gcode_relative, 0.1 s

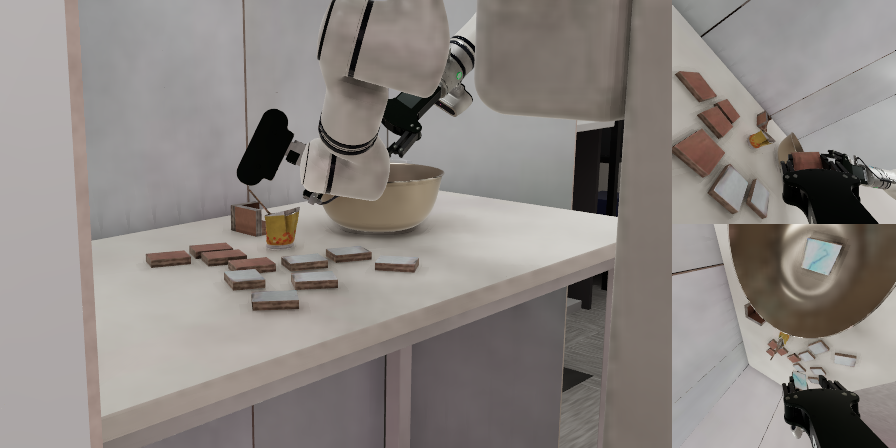R 385 -107 162, 18 78 -60, -85 -19 -49, 52. L 381 3 134, 73 -67 -15, -22 -43 87, 56. Camera -524 913 326, 68 -70 -21, -72 -70 0

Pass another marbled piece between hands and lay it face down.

T1 G91 G1 X11.3 Y-22.9 Z-4.7 A-8.2 B-5.9 C5.3 S50.9
T2 G91 G1 X8.5 Y4.6 Z-14.6 A9.3 B-0.6 C-0.8 S50.2
